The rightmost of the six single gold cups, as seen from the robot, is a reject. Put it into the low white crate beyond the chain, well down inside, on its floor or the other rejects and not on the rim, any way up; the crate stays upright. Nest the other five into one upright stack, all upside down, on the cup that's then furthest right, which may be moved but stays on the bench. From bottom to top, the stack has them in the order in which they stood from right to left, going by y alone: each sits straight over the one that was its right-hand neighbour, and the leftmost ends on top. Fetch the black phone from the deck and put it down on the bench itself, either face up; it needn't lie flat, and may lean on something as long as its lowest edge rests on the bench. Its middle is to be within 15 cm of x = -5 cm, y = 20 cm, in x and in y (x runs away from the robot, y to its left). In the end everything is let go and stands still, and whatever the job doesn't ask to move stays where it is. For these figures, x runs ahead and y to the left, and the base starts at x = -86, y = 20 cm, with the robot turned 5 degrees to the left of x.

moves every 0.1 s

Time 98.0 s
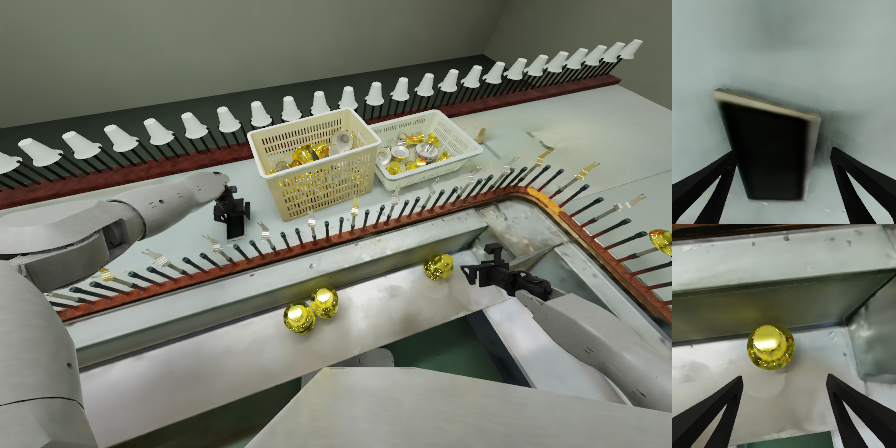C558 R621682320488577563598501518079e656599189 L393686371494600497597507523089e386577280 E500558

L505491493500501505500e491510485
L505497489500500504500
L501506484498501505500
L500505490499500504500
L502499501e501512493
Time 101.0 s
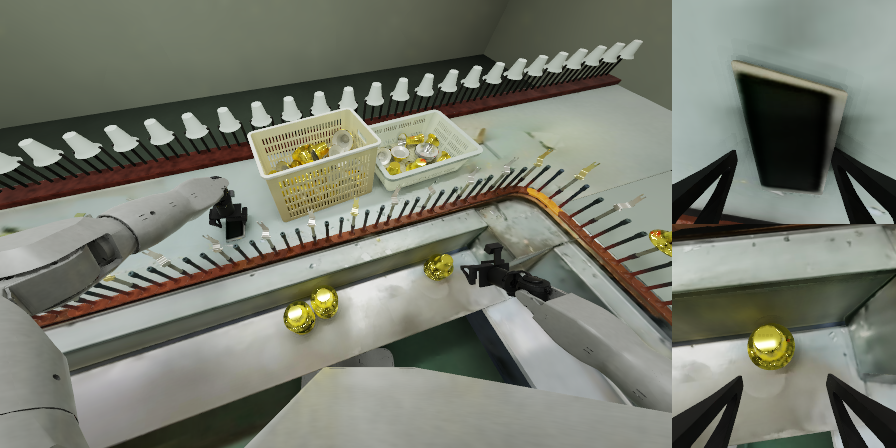C558 R624678323488577563598501518079e658595192 L391683368485599495596515521089e385577277 E500558

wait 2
L500501500501500500500
hold
L500503499501500498500
L499503500e498509493
L498503500502499498500e498509493
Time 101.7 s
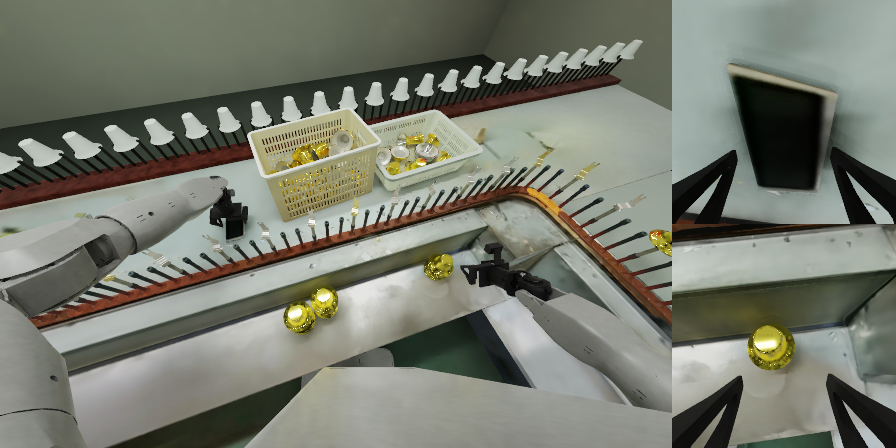C558 R623678323488577563598501518079e658595192 L393682370489599497597512522089e385577276 E500558

L498505498
L497509493500500498500
L498508495500500497500
L499505498
L498504499501500498500
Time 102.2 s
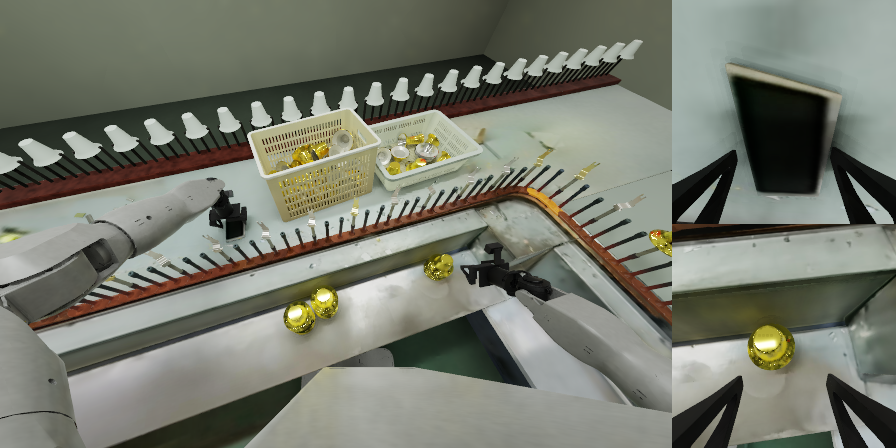C558 R623678323488577563598501518079e658595192 L392683369493600499597507523089e384579275 E500558

L499503499501500497500
L498503499501499497500
L497503498501499498500
L498503499501500498500
L498504498501500498500
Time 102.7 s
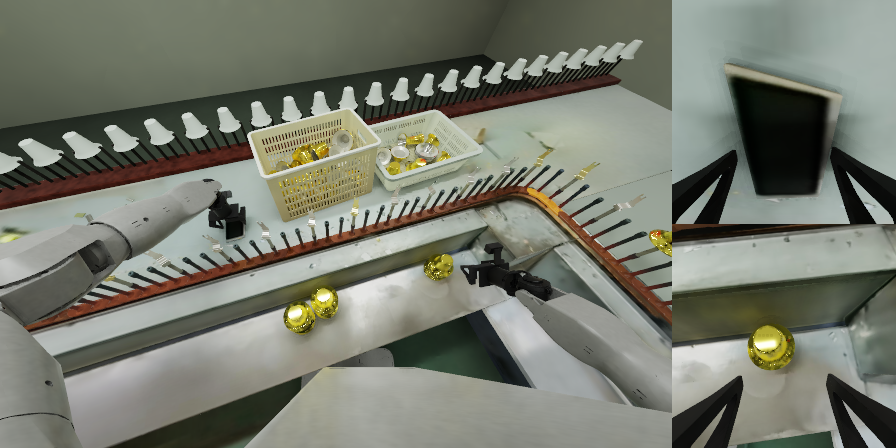C558 R623678323488577563598501518079e658595192 L392684369498600500597502523089e383579274 E500558

L499504499501500498500
L498503498
L498502498
L499502499
L499502499
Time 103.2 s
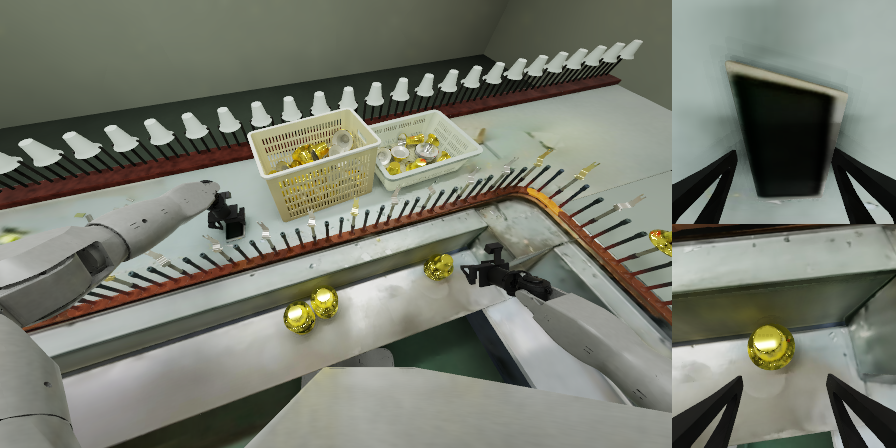C558 R623678323488577563598501518079e658595192 L391684368499600500597501523089e383579273 E500558

L500502499
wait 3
L501501501
L503502501
L504503501
L504504501
L504504501
L503503501
L503502501
L502502501
L502502501
L502502501
L502502501
L502502501
L502502501
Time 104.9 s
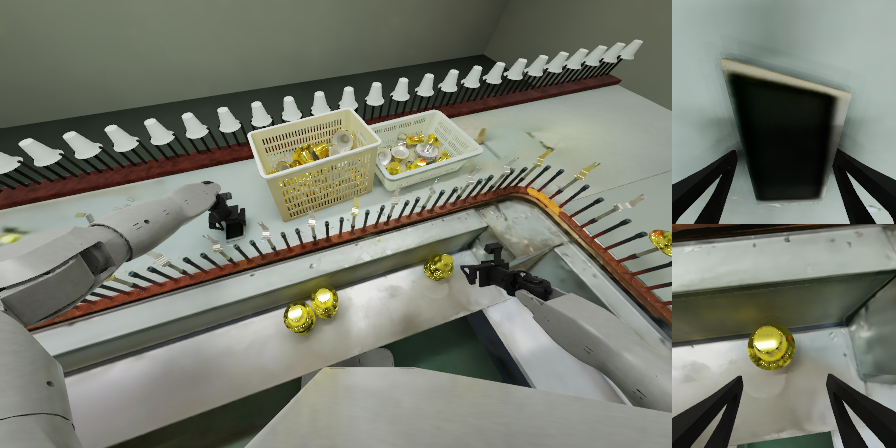C558 R623678323488577563598501518079e658595192 L392685368499600500597501523089e383579273 E500558

L502501501
hold
hold
hold
hold
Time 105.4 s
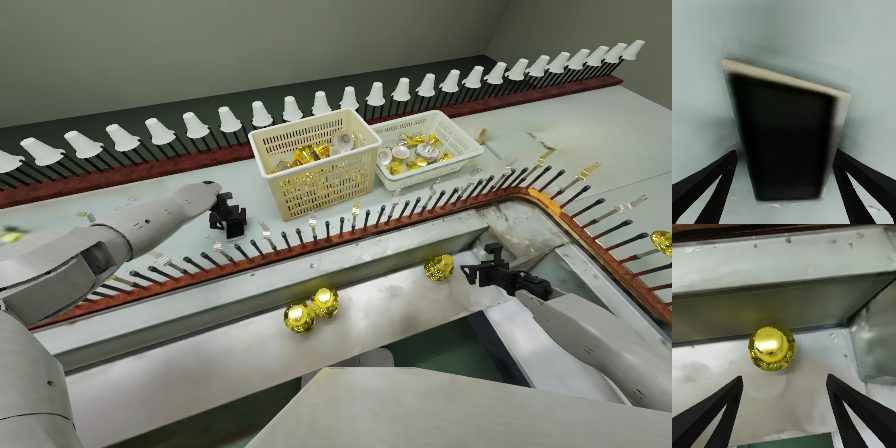C558 R623678323488577563598501518079e658595192 L392685368499600501597501523089e383579273 E500558

L500501500500500499471
L500501500500500499471
L498501499499500500483
L498501499499500500483
L500500500500500500483
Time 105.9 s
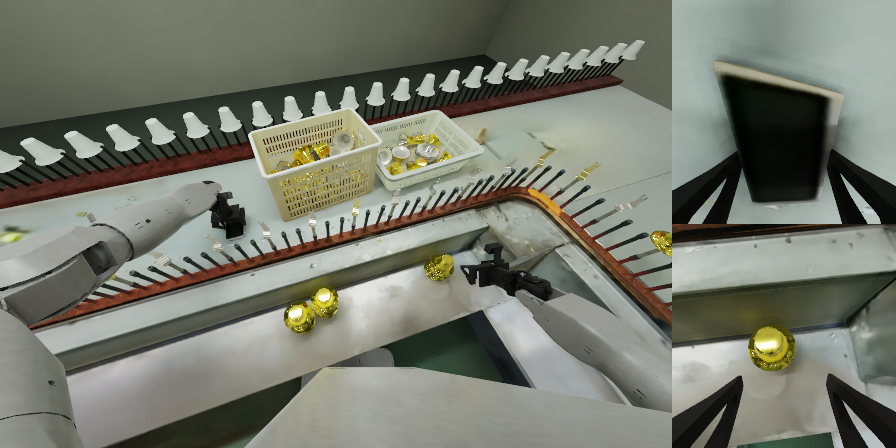C558 R623678323488577563598501518079e658595192 L392686369500600501597500524078e383579273 E500558

L499500499
L499492499
L501484499501500500490
L499467501503500500490
L496454502504499500490
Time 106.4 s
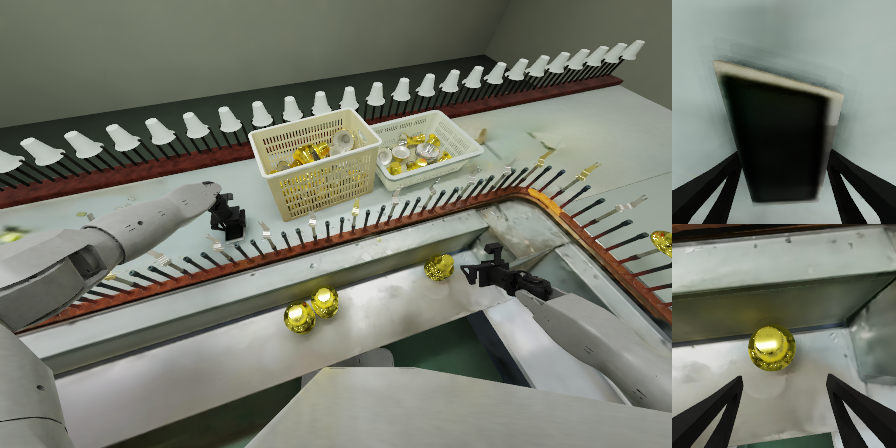C558 R623678323488577563598501518079e658595192 L394681365499600500598501522078e380577270 E500558

L494436508507499501490
L495428509509500501490
L498427506510501501490
L496428504510501501490
L496429504511502502490
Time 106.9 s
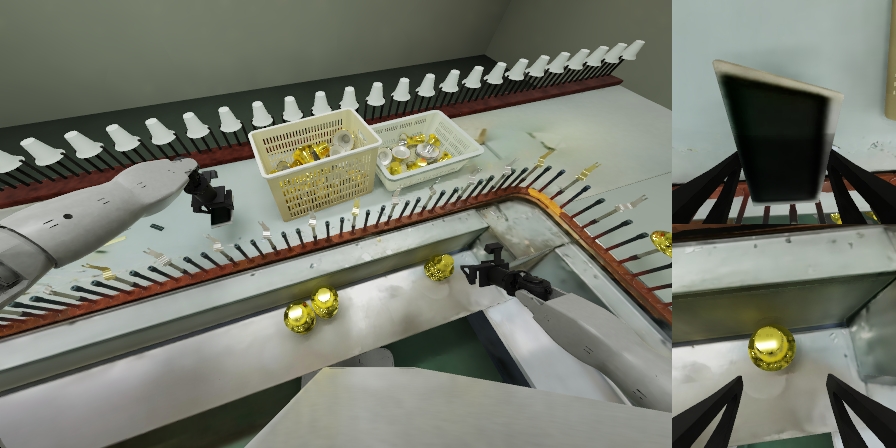C558 R623678323488577563598501518079e658595192 L393651367497599513598501520078e369564260 E500558

L496428504512502502490
L497428504512501501490
L497428503511501501490
L497430501511502502490
L500432498512503502490
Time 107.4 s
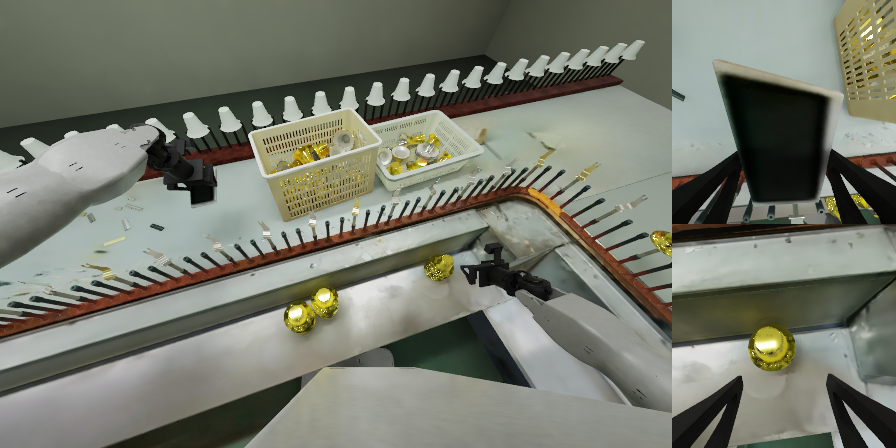C558 R623678323488577563598501518079e658595192 L394619368495595530599500516078e363554249 E500558

L506443491511504501490
L508452484510505502490
L514465474510506501490
L519472467510507501490
L520482464508508501490
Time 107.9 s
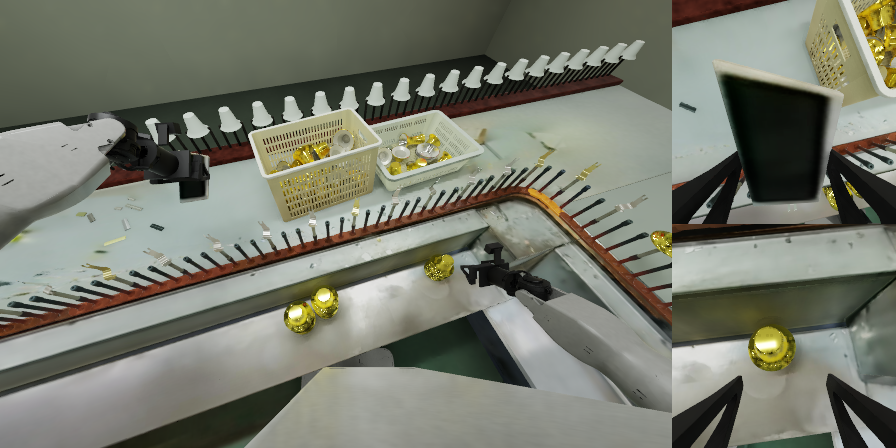C558 R623678323488577563598501518079e658595192 L402602356498589545600500505078e358549234 E500558

L519488465507507501490
L514493474505505500490
L509496481504503500490
L502497492
L500497498
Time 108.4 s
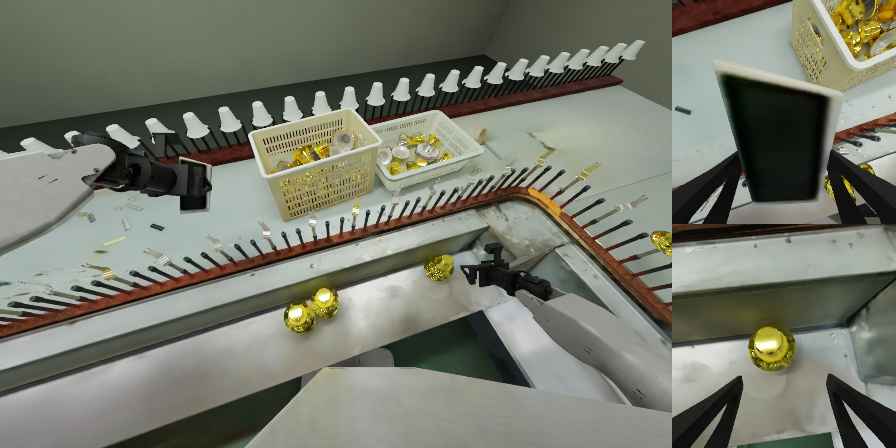C558 R623678323488577563598501518079e658595192 L408600346501586550600500498078e356547223 E500558

L500497501
L500497502
L499496502
L499496502
L500497502
hold
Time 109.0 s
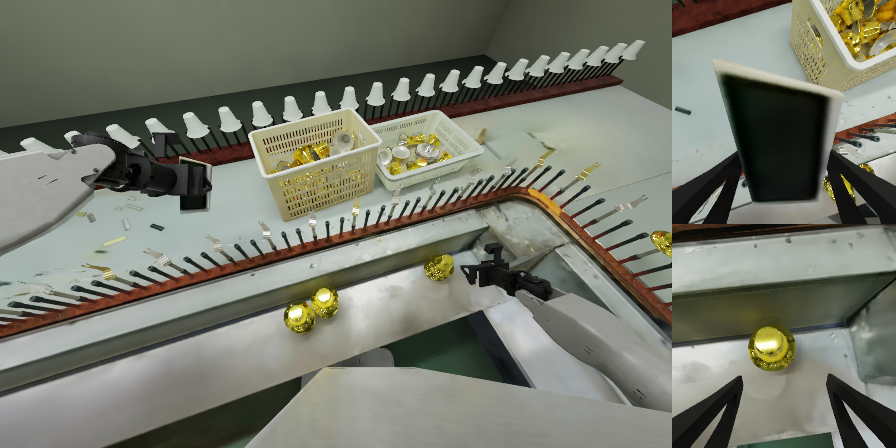C558 R623678323488577563598501518079e658595192 L408599347501586551600500498078e356547223 E500558

hold
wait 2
L508501495500503500490
L516501490501505500490
L531501481502509500490
L540502475502511499490
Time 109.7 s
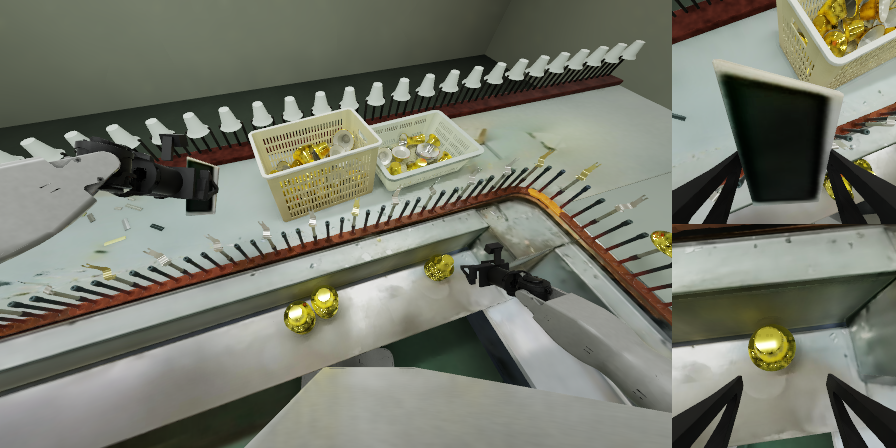C558 R623678323488577563598501518079e658595192 L413598344504585553600500492078e356546222 E500558

L551504467502514499490
L556504464503515499490
L559505462503516499490
L559506462503516499490
L558509464503516499490
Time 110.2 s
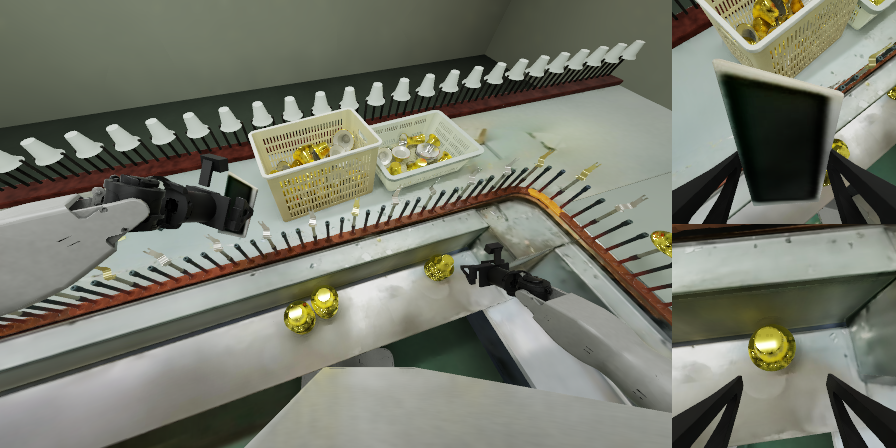C558 R623678323488577563598501518079e658595192 L441598328520581555594500467078e356546219 E500558

L560513465502516499490
L561520467500515500490
L562524468499515501490
L557527472499513501490
L552528474499512501490
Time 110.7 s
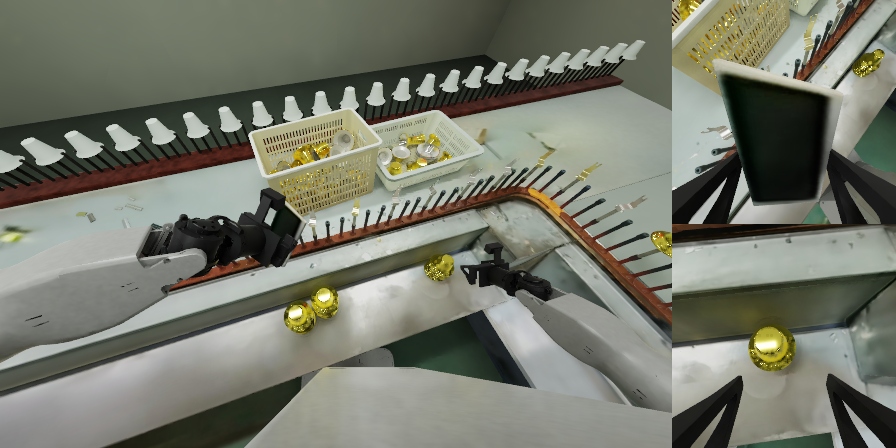C558 R623678323488577563598501518079e658595192 L470607313533580550583501444078e358552233 E500558

L545529478498510501490e513532538
L542529480497509501490e516535537
L540534481497507503490e519537538
L544542477495508503490e523540542
L547541478495509502490e526539544
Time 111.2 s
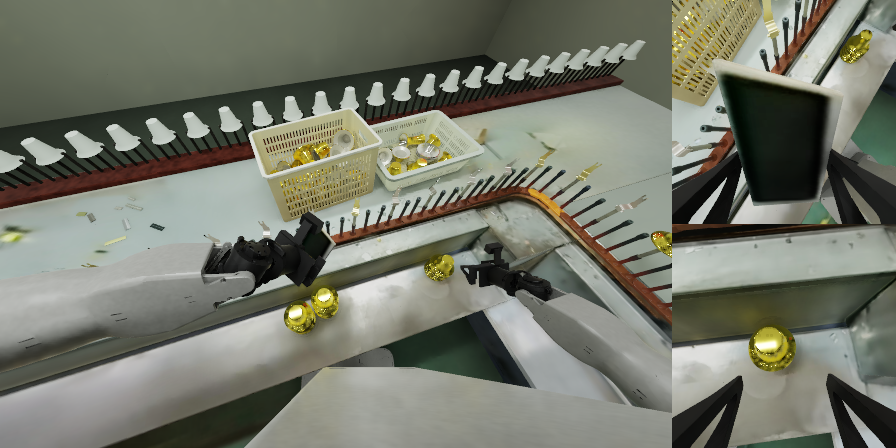C558 R623678323488577563598501518079e658595192 L487619306535583544576503435078e365565249 E500558

L542539481495508502490e526535540
L536536485496506503490
L534532488497506503490
L533533487497506503490
L533534485497506503490
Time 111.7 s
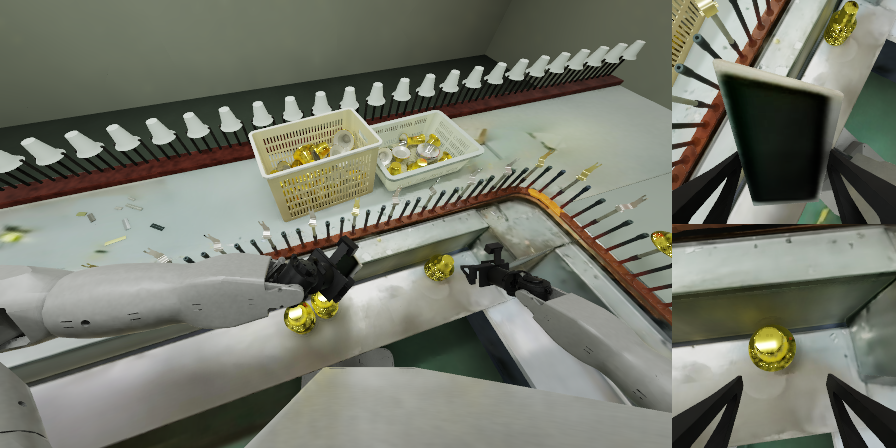C558 R623678323488577563598501518079e658595192 L502635300534587537570503428078e377579264 E500558

L533535484496506503490
L534535484496506502490
L535535486497506502490
L534536486497506503490
L535537484496506503490
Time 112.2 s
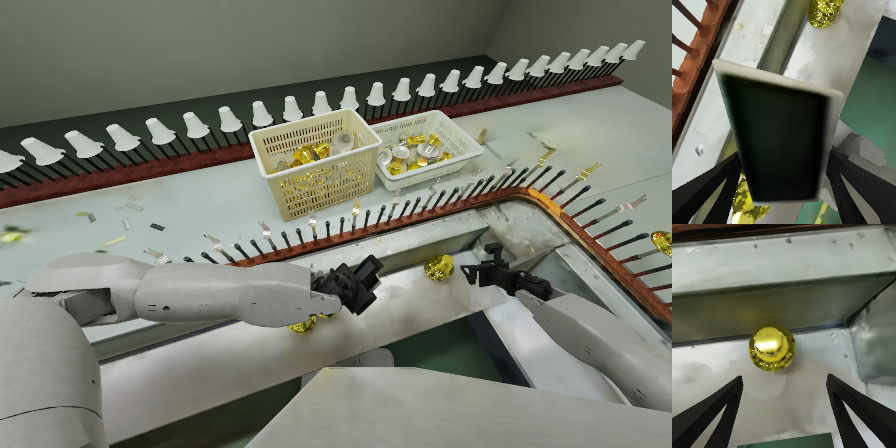C558 R623678323488577563598501518079e658595192 L517652295533590529563502423078e392592274 E500558

L536537484496506503490
L535540484496506504490e539534508
L534543484496506505490e540534505
L532550483495505506490
L530554483494505506490
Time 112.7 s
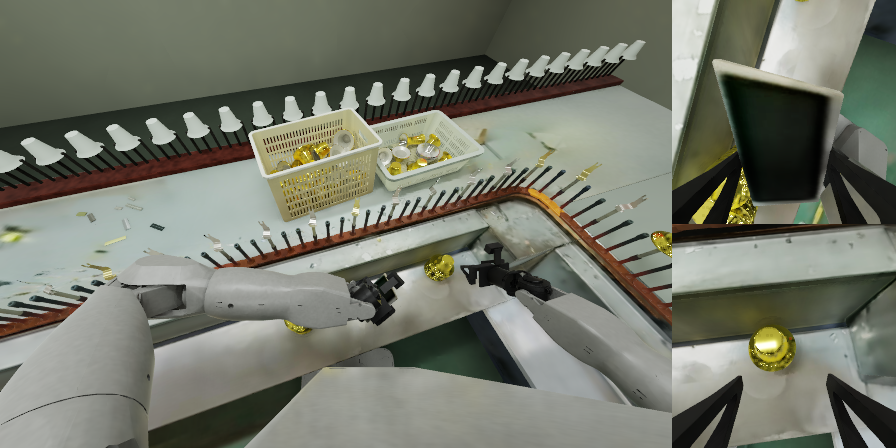C558 R623678323488577563598501518079e658595192 L532673290527594520557502418078e410606279 E500558

L525560486493505507490
L520564489493504509490
L512568493493502511490e539529493
L508569492492501511490e538529489
L504568490492501511490
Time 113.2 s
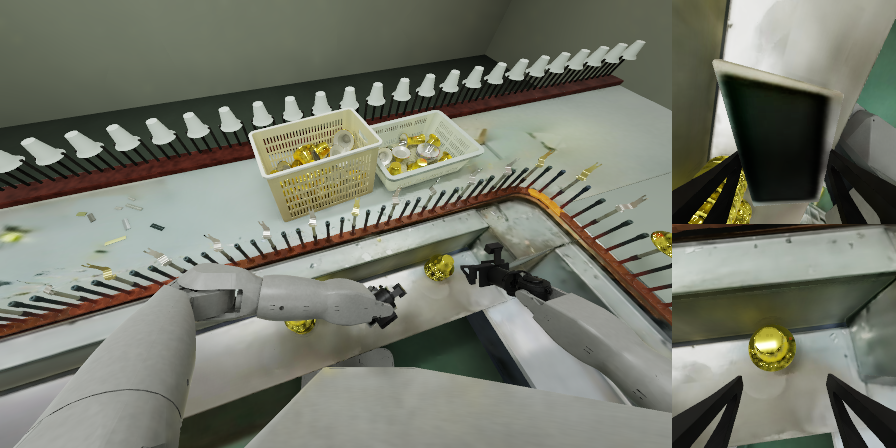C558 R623678323488577563598501518079e658595192 L537704289511599509555502416078e428617278 E500558

L503565491492501511490
L504552493494501508490
L505539496496501506490e526516490
L504527496498501503490e517513490
L502523494
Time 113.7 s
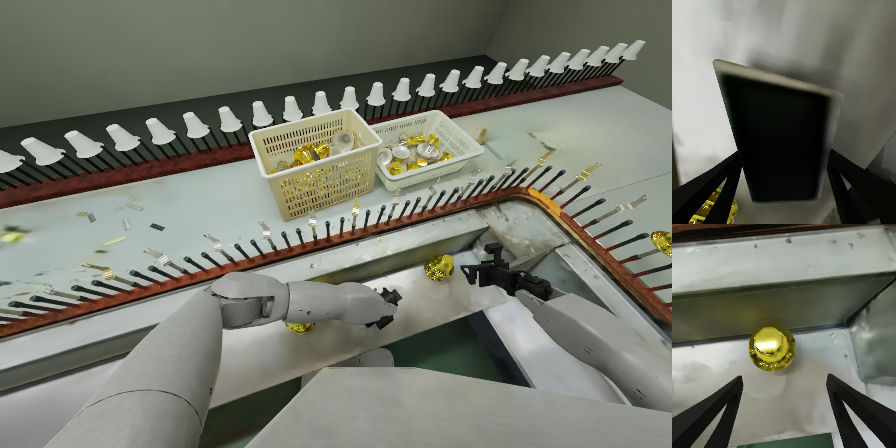C558 R623678323488577563598501518079e658595192 L538724289500600502554502416078e441624275 E500558

L500520491
L500518493
L501511494499501501514
L503504495499501500513e502507491
L503501494499501500512e500507491
